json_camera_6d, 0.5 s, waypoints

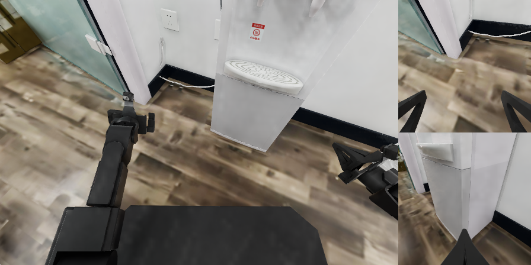R 398 41 512, -39 -68 62, 92 -35 20, 0. L -229 -65 647, -8 -44 89, 99 7 13, 99. Base. Camera 827, -1 -51 -86
{"right": {"position": [0.398, 0.041, 0.512], "rotation": [-0.079, -0.644, -0.761, 0.917, -0.347, 0.199], "gripper": 0.000}, "left": {"position": [-0.229, -0.065, 0.647], "rotation": [0.120, -0.894, -0.431, 0.989, 0.072, 0.126], "gripper": 0.099}, "base": [0.000, 0.000, 0.000]}

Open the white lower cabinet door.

{"right": {"position": [0.398, 0.041, 0.512], "rotation": [-0.080, -0.642, -0.762, 0.916, -0.349, 0.198], "gripper": 0.000}, "left": {"position": [-0.229, -0.065, 0.648], "rotation": [0.120, -0.894, -0.431, 0.989, 0.072, 0.126], "gripper": 0.099}, "base": [0.024, 0.005, 0.004]}
